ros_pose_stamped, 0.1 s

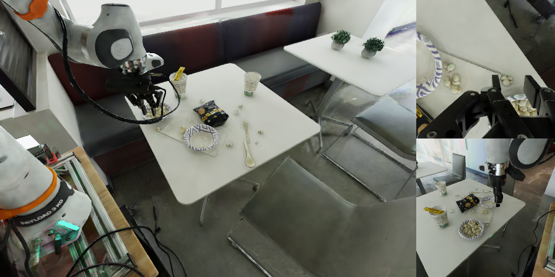R 380 134 163, -1 -6 -100, -64 77 -4, 34. Camera 176 -430 646, 44 49 -75, 75 -67 1
pose: {position: {x: 0.3802, y: 0.1336, z: 0.1632}, orientation: {x: 0.341, y: -0.939, z: 0.028, w: 0.013}}
gripper: {position: 0.0344}

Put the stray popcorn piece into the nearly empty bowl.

pose: {position: {x: 0.4034, y: 0.1625, z: 0.1225}, orientation: {x: 0.394, y: -0.919, z: 0.014, w: 0.010}}
gripper: {position: 0.0341}
